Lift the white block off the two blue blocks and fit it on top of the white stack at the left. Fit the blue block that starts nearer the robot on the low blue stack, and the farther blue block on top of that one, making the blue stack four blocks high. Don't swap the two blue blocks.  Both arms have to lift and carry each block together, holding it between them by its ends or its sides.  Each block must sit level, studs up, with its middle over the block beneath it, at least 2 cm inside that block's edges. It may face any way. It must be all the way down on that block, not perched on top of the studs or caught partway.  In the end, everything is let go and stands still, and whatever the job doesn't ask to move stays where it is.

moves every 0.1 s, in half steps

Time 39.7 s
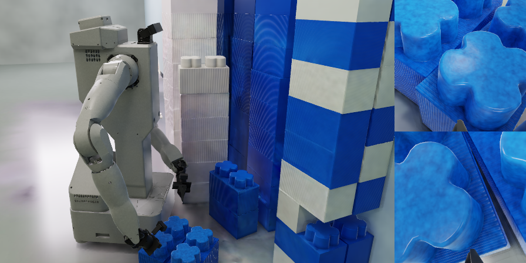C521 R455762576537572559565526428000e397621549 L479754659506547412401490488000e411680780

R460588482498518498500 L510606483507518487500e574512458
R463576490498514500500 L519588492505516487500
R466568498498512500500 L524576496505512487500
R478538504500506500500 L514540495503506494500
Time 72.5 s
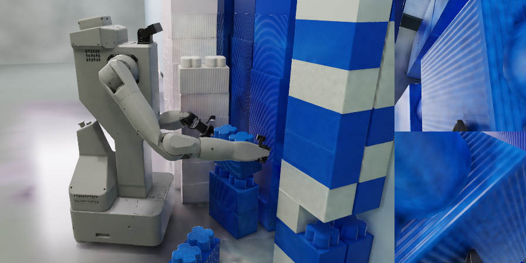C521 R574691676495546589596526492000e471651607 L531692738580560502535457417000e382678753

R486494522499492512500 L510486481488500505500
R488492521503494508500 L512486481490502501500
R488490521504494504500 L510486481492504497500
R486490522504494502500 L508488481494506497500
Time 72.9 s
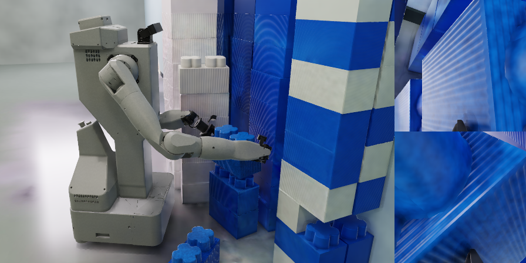C521 R574691676493548588595530492000e473650607 L532692738577563503539456419000e384679749

R484492524504494502500 L508488481494506497500
R484492524506494501500 L508488479494506497500
R486492520506494503500 L506490479494506497500
R486494520506494503500 L506490477494506497500
R484494520506494503500 L508490477494506497500
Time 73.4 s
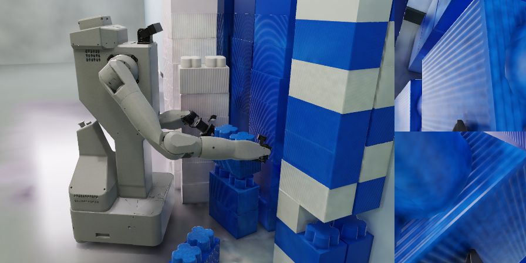C521 R574691676493548588595530492000e473650607 L532692738577563503539456419000e384679750

R486492522506494503500 L508490479494506497500
R486492522506494503500 L508488479494506497500
R486492522506494503500 L508490479494506497500
R486490522506494503500 L508490479494504497500
R486490522506494501500 L508488479494504497500
R484500522506494501500 L506496479494506497500
R484510520506494503500 L506504477494506497500
R482520518506494503500 L503514476494506497500
R480526520506494503500 L502522476496506496500
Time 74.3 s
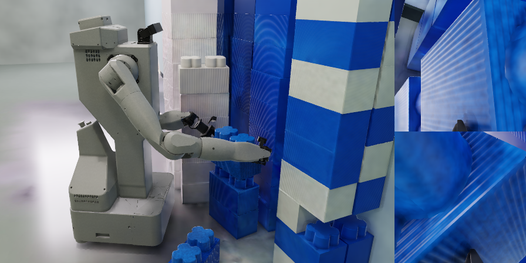C521 R574695675493548588595530491000e473650608 L532694737577563502538456419000e384678750

R482526522504494502500 L504522477496504496500
R484524524504494502500 L504522479496504498500
R487520526506494501500 L506518481496504498500e504502524
R487518526506494501500 L506514481496506496500e505502528
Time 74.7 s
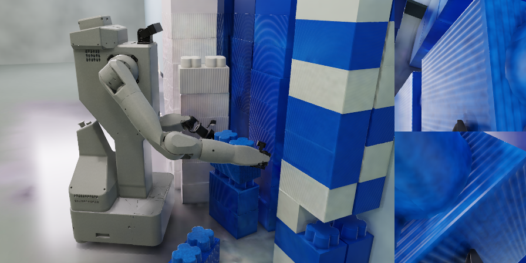C521 R574700675493548588595530491000e473651610 L531700736577564503539457419000e383678752

R485516526504494502500 L506512479496506496500
R485512526504494502500 L506508483496504496500
R484506524506494501500 L508500481494504497500
R484500522506494503500 L508494479494506497500
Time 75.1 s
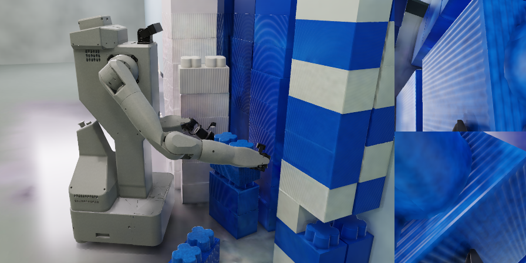C521 R573703675493548587595530491000e473652611 L531703737577564503539457418000e383678754

R486496522506494503500 L508490479494506497500
R486494524506494501500 L508490479494504497500
R486492524506494501500 L508488481493504495500
R486492524506494501500 L508488481493504495500
R486492524506492501500 L508490479494504497500
R486492524506492501500 L508490479494506497500
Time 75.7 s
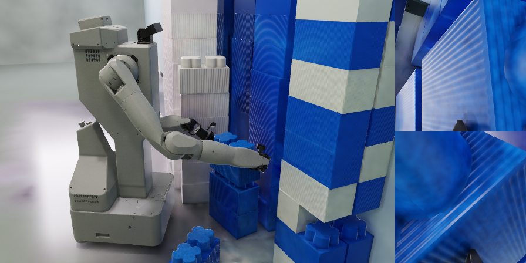C521 R573704675493548587595530491000e473652611 L531703737577564503539457418000e383678754

R486492524506494501500 L508490481494506497500
R487490526506494501500 L508488481493504495500
R486492524506494501500 L508488481493504495500
R486492524506494501500 L508490479494506497500
R486492524506494501500 L508490479496506496500
R489508525504494502500 L512506483494504497500
R493526527504494502500 L514522484493504495500
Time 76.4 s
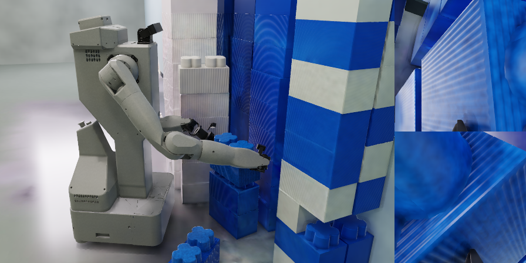C521 R574705675493548587595530491000e474652612 L531705737577564502539457419000e383678754

R495536531504494502500 L517530486496504496500
R496532535506494501500 L517528490496504496500
R495520533506494501500 L517518486496504496500e514504523
R493510529504494502500 L514508482495504494500e512504523
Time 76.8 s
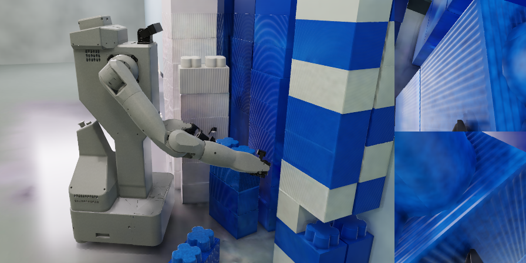C521 R575712676494548588595530491000e476652617 L533711738577563503539456419000e384679756

R489504525504494502500 L508502481496506496500
R484500524504492502500 L506500479494506499500
R484500524504494502500 L506498477494506499500
R484502524504494502500 L506498477494506499500
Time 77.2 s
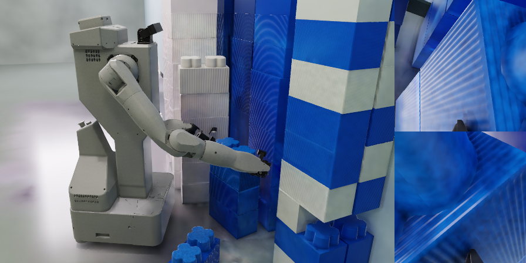C521 R575712676493547588595530491000e477651618 L533711738578563503539456419000e384679758

R484500524504494502500 L506496477494506499500
R484500524504494502500 L506496477494506499500
R484502522504494504500 L506498477494506499500
R484500524504494504500 L506498477494506499500
R484500524502494502500 L506498477494506499500
R484502524502494502500 L506496477494506499500
R484500522504494502500 L506496477494506499500
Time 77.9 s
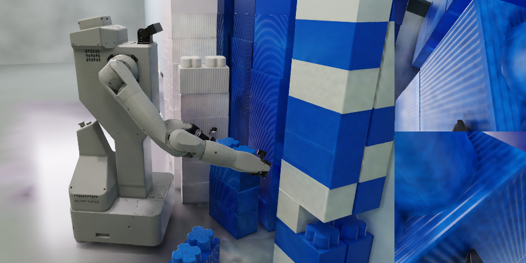C521 R575712676494548588595529491000e477651618 L533711738578563503539456419000e384679758

R482500522504494504500 L506498479496506498500
R482500522504494504500 L506498479496506498500
R484500522504494504500 L506496479494506499500
R482500524504494504500 L506496479494506499500
R482500522504494504500 L506498477494506499500
R490502503502496502500 L497500490504500496500
R499502486502498502500 L488500501513494493500
R511502471502500502500 L482502518521490492500
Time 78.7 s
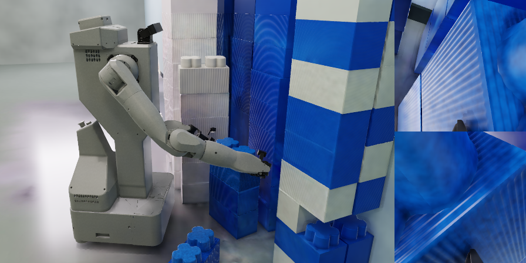C521 R575712675492546588595531493000e477651618 L532711737580559508538459417000e383678758

R526500459498506500500 L478506538523486494500
R517506450498512498500 L471512535518490496500
R502510438498514498500 L464518520510498497500
R482518423498516500500 L457522509506502497500
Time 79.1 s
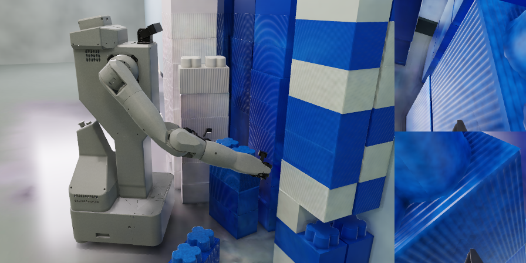C521 R575712671495546589595529490000e476651616 L528711737583554512537462415000e377676760

R468532409494518503500 L452520505506504497500e456480521
R457540398494520505500 L450520503504506496500
R459536396496520502500 L450520501503506494500
R457534392494522503500 L448524499505508493500
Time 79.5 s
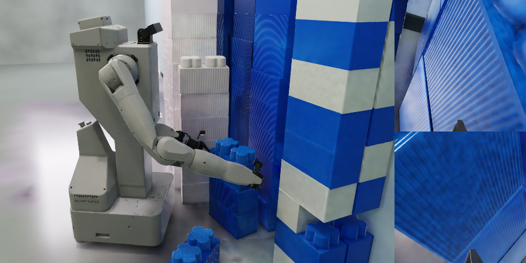C521 R567719655504548588593531479000e463656603 L519713733587548505528459413000e369672764

R452534386492524503500 L450526499505508491500
R443536377492524503500 L451528497503510490500
R438542368492524503500 L455528495501512490500e477478551
R433544362490526503500 L459532494501512490500e485480552
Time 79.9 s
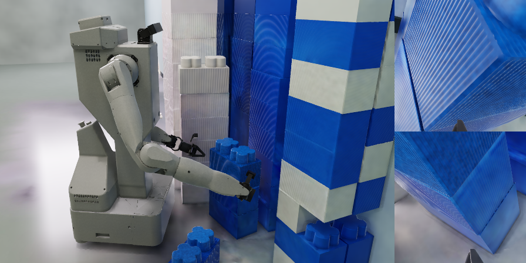C521 R558723637514550585589531467000e449657591 L511714728592540496516455412000e363668770

R429544361488526501500 L466530498503514488500
R425544361488524501500e404496444 L470530499503514488500
R425544361488524503500e408494451 L474530499503514488500
R424546365486524501500 L478528498503512486500
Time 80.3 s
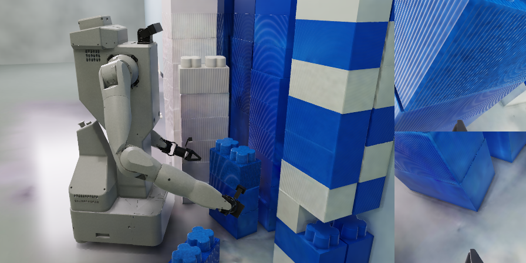C521 R544732610529556578581529449000e430657579 L505718722594527482497452413000e362665778

R420548368486522501500 L482528502503512486500
R420546368486522501500 L484528504502512484500
R424544365484524502500 L486528505502512484500
R424544365484522500500 L489526507502512484500e523502532
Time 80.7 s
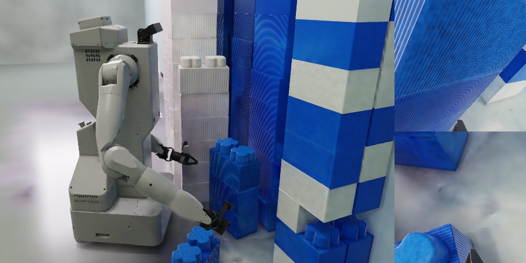C521 R528741588538562568573525436000e415653572 L500722718594515470480451415000e364665781

R422546367484520500500 L493524507502512482500e527504531
R420552372482522502500 L495524509504510481500
R417556374482522502500 L495526511506510481500
R417560380482520502500e460498498 L493524509508510479500
